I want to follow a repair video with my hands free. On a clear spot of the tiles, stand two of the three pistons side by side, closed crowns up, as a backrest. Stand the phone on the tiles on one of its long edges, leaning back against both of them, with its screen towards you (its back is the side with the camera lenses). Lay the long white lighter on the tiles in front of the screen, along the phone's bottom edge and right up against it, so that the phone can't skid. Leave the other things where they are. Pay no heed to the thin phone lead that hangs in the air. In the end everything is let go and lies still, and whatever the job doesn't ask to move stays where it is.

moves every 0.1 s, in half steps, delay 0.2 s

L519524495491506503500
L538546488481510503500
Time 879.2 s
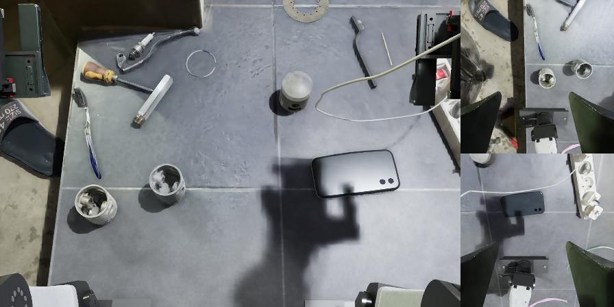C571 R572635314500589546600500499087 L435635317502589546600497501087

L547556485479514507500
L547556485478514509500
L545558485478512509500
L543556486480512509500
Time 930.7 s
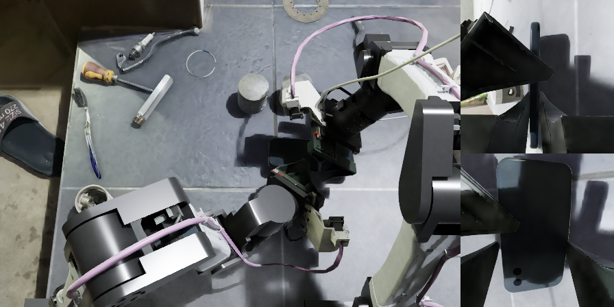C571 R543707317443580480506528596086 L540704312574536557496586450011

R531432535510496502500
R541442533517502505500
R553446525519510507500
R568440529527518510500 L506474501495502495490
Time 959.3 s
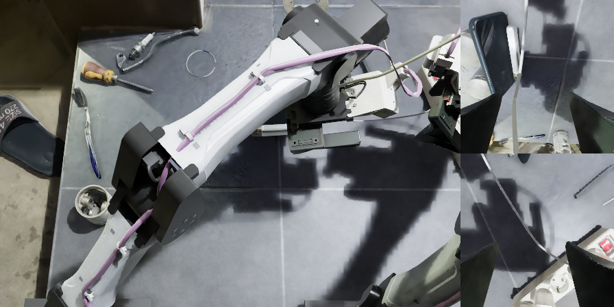C571 R582680327436572527539500592086 L532681321520598500505499400086

hold
hold
hold
hold
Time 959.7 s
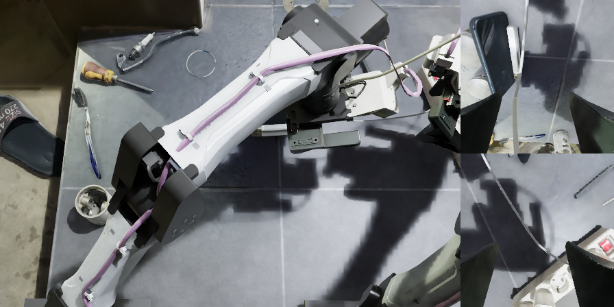C571 R582680327436572527539500592086 L532681322520598501505500400086

hold
hold
hold
hold
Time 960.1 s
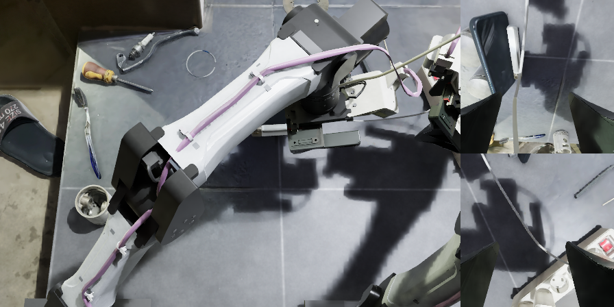C571 R582680327436572527539500592086 L532681322520598501505500400086

hold
hold
hold
hold
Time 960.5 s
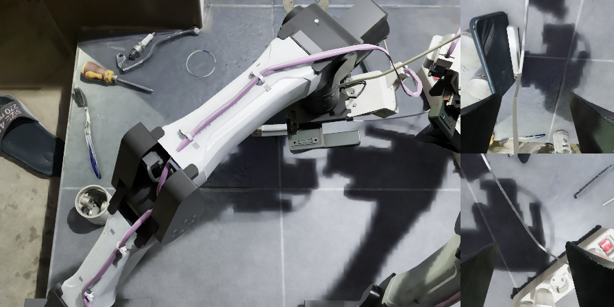C571 R582680327436572527539500592086 L532681322520598501505500400086

done
